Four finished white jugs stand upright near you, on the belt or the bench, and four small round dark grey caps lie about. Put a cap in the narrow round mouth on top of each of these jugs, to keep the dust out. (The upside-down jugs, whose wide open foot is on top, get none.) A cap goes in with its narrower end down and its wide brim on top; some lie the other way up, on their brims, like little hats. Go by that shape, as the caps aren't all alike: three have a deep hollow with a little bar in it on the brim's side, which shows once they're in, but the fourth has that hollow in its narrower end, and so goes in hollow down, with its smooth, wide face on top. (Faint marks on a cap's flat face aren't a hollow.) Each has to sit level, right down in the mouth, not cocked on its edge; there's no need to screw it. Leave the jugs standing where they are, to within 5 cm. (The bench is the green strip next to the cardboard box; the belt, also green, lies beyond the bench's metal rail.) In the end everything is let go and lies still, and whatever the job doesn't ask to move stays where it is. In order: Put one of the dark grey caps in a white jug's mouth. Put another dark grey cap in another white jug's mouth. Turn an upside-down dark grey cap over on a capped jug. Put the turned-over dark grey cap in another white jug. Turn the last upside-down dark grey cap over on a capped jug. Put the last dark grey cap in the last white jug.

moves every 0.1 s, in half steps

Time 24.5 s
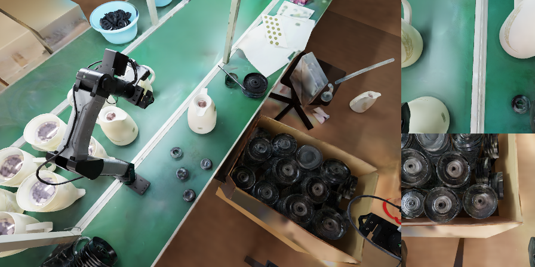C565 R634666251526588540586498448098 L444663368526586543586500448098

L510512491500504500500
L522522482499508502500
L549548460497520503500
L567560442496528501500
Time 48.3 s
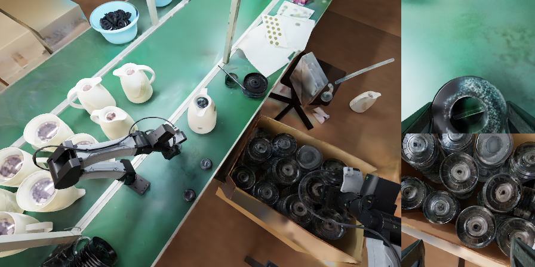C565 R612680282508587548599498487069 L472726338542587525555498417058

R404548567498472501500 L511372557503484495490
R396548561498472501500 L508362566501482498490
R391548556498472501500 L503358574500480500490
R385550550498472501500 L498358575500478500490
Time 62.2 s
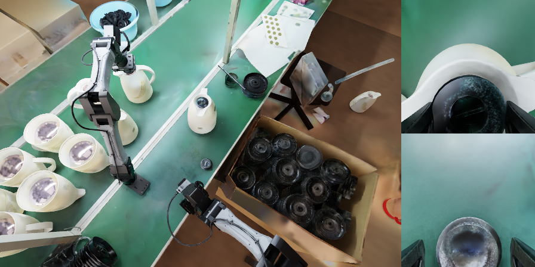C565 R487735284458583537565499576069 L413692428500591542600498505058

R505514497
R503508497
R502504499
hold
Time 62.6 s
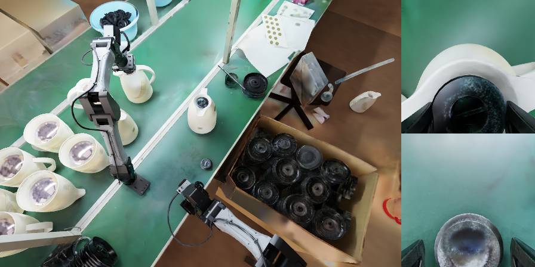C565 R488737283458584536565499576069 L413692428500591542600498505058

hold
R500498500502498499472 L500494500502500501514
R499494502502498499472 L501486498504500501508
R499494502502498499487 L501476496507500502506
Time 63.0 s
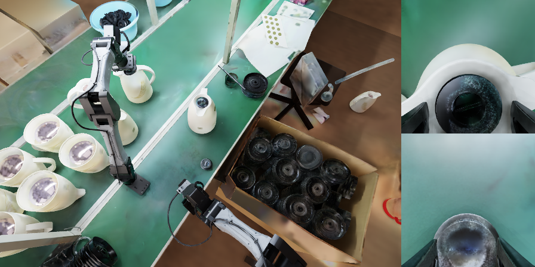C565 R488737283458583536565499576047 L413692428500591542600498505067

R499494502502498499494 L500468494509500502500
R497474503505498503460 L507444486515502502500
R493450506508498506460 L513418480521504503500
R498440507509506512460 L543402466526514497500
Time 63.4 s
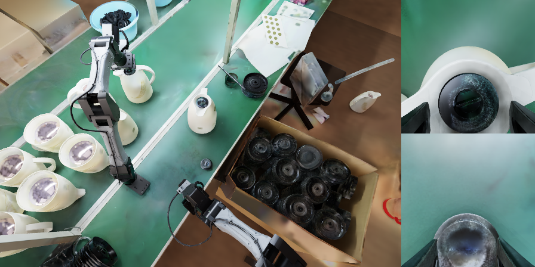C565 R488737283458583536564499577047 L413689428500590544600498505066

R503428510511512518490 L569402456527522493500
R503406526513530534490 L615426442521538486524
R503388543515546550490 L646450434516548483524
R510384559511564565490 L659466420511556480511
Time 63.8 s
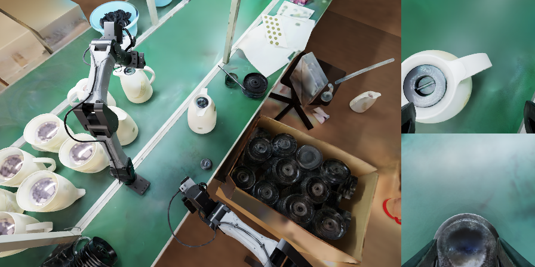C565 R486728287449572547573506569047 L429676420514583554599492486089

R518390566506576577490 L658470410509560479500
R523416568498578583490 L649468400509560479500
R526440565492578585490 L644466395510562477500
R530436566490572592490 L635468387510562477500
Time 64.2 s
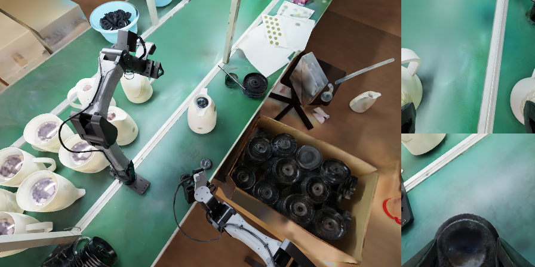C565 R487715298444545569582539541047 L452673406539578549589483457089

R531434568491568598490 L627468379508564475500
R530428573491560606490 L616470371506564476500
R527426576492554610490 L609470367506564476500
R531430575491544614490 L597472360504566476500
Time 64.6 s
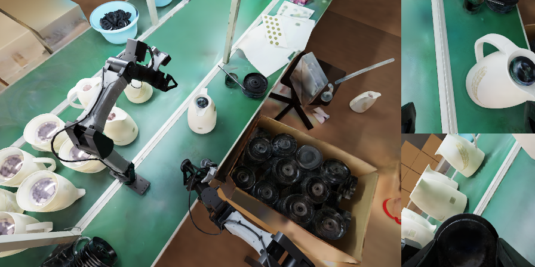C565 R489702310449513585557579522047 L470669388561572534569475432089

R531426575496538617490 L588474356501566475500
R531416577502530622490 L576476351500566475500
R533412576504524623490 L566476347498566476500
R534416574508514622490 L556474346500568475500
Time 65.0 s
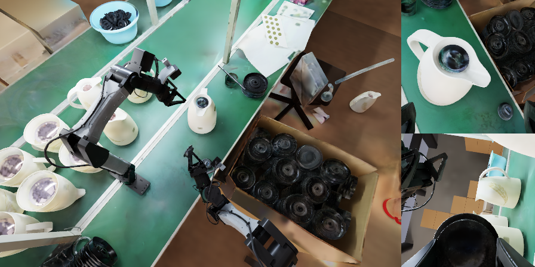C565 R493691321464481591503598521047 L482666368576565511540468414089

R536416571513506623490 L546474347499568473500
R534424565514500614490 L535478352497566474500
R532430558516494605490 L528480358495566474500
R528440544517492585490 L533500383494558477500
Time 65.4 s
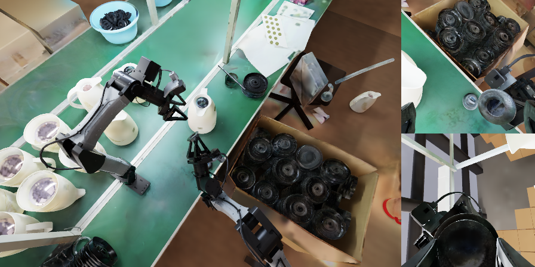C565 R498682331483458589451582530047 L488663348581556484508462408089

R523446533514492569490 L538520409492552479500
R518458520511494547490 L539538431490544484500
R512464513509496533490 L540548448488538487500
R508470506506498521490 L536550457485530492500
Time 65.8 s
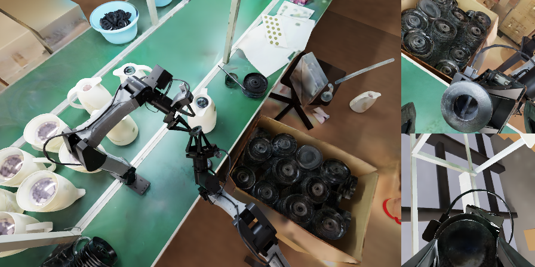C565 R499678335491451587434568531047 L495669339579550465487458410089

R507476504506498515490 L528544459486524493500
R504478501505498509490 L518528466490518492500
R500478500503498505490 L511520470492514494500
R498478501503500505490 L506512476495510495500
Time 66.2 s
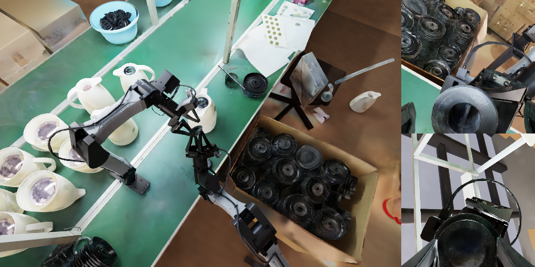C565 R500678335491451587432567531047 L498673337577548458480455413089

R500478500505500505490 L503510479495508495500
R500478500505500505490 L500508485495504497500
R500478500503500505490 L497506488
R500478500503500505490 L497506488
R500478500505500505490 L497506488
R500478500505500505490 L499506488
R500478500503500505490 L499506488
R500478500503500505490 L498506486
R500478500505500505490 L498504486
R500478500505500505490 L498504486
R500478500503500505490 L498504486
R500478500503500505490 L499504488
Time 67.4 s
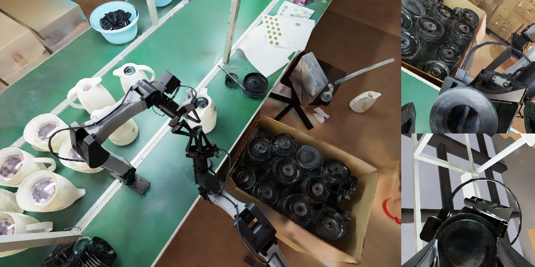C565 R500678335491451587432567531047 L498673336577547457479455413089

R500478500505500505490 L499504488
R500478500505500505490 L497506488
R500478500503500505490 L497506490
R500478500503500505490 L497506490
R500490500502500501490 L497514488
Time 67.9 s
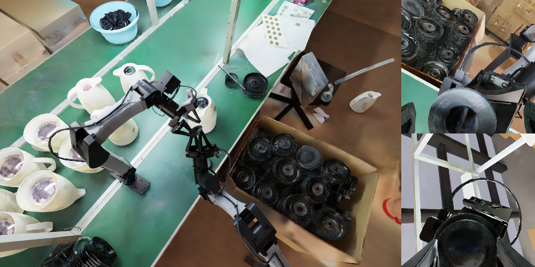C565 R500678335491451587432567531047 L498673336577547457479455413089

R500500500500500500490 L495520489495504497500
L492520486496504493500
L490514484497506490500
L490508484497504490500
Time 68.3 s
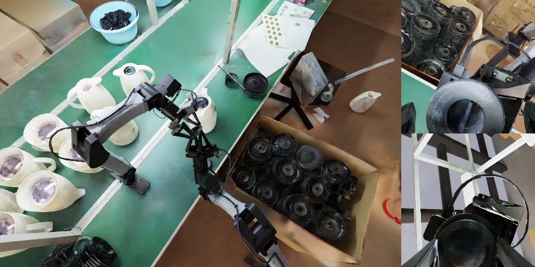C565 R500678335491451587432567531047 L498677335577545454477453415089

L490500486499504490500
L491494488500502492500
L491492490500502494500
L496492499501500496500
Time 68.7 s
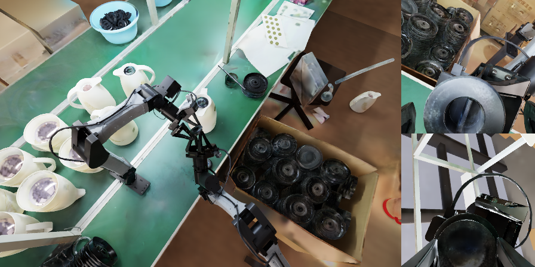C565 R500678335491451587432567531047 L498677335577544453476452416089

L500494508502498499500
L500494506
L500494506
L499494504
L499494504
L499494504
L499494504
L499494504
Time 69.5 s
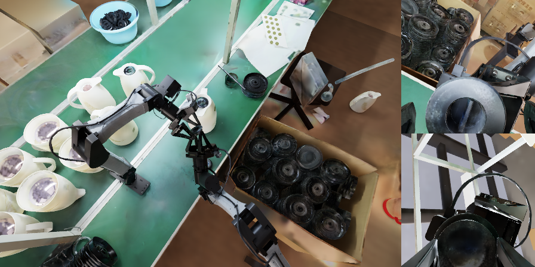C565 R500678335491451587432567531047 L498677335577543453476452415089

L499496504
L499498502
hold
hold
L498498501500500500463
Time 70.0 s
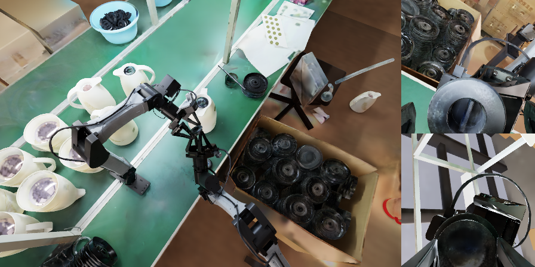C565 R500678335491451587432567531047 L498677335577543454476453415089

L498498501500500500463
L501498502500500500483
L500498500500500500494
R502502499500500500523 L500498500500500500494
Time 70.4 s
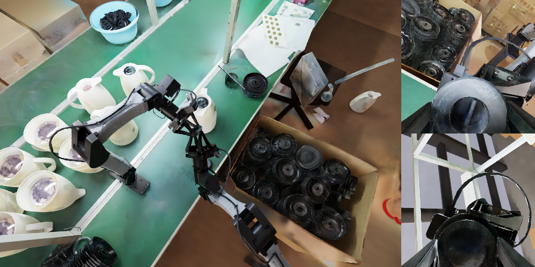C565 R499678335491451587432567531048 L498677336577544454476452415058

R502500499500500500523 L500498500499500498494
R502502499500500500519 L498492501499500498460
L494486502499502496490
R503498495495502489500 L487476512499498496490
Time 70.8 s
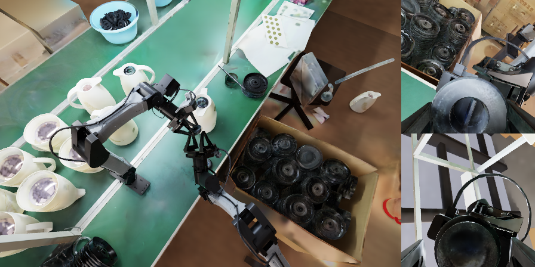C565 R499678335491451587432567531068 L497676336577544454477451416058

R506494490492504477500 L479470522501496496490
R510498485487510452500 L459466540506484500490
R518470476489512437500 L444466554512474505490
R519456470490510418500 L423482566512456513490
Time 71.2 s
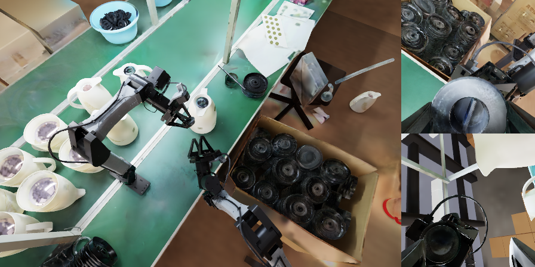C565 R501690334483470594457588520068 L489672344581547464490450414058

R518462468489506406500 L407494569512446520490
R514476467491500397500 L391498565509436527490
R510488468492492392500 L386506560504430530490
R508492469492484392500 L382514553499428534490
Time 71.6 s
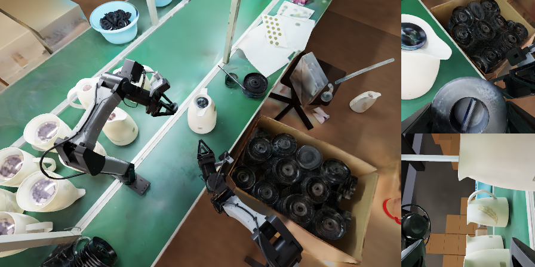C565 R503695330474495596505600506068 L474669356583556493520459411058

R508490469494478394500 L378518545495426535490
R506482469497470397500 L374520534492426533490
R506484469496464400500 L372518526492424533490
R507484471496456402500 L373516514490424534490
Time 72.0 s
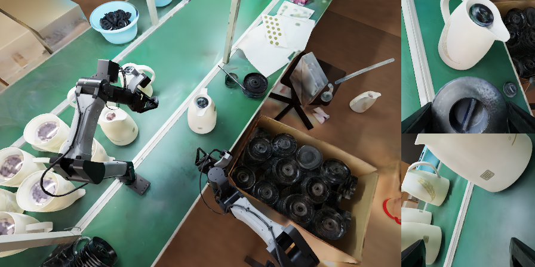C565 R506707324468535588566575494068 L452669363567570526563466430058

R502474477498448407500 L373516505489424534490
R498454484502440417500 L375514497489424534490
R494442487502434425500 L375508490491424536490
R492442488502428429500 L376500480491424536490
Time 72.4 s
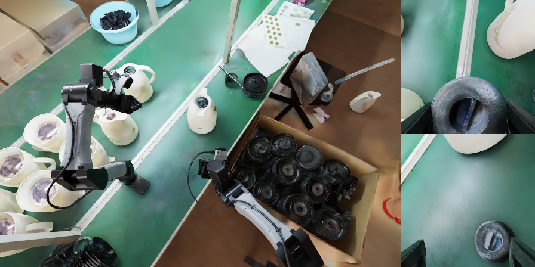C565 R509716318469565569594533510068 L433671362541581541589475461058

R493450489499424434500 L379496473491424536490
R488468495497424443500 L386498469489426534490
R489498499495426450500 L394502467488428532490
R485532504494440462500 L409512477489436528490
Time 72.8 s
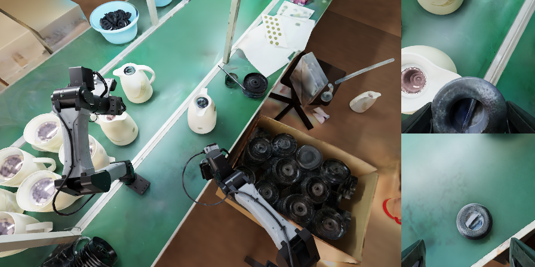C565 R510714315472580553592507538068 L419671358515588544599487492058

R482544511498452476500 L421518484492446523490
R480542518501470489500 L443526497494460516490
R480538520503482497500 L458536505497472511490
R481520522507490502500 L471536508496482507490
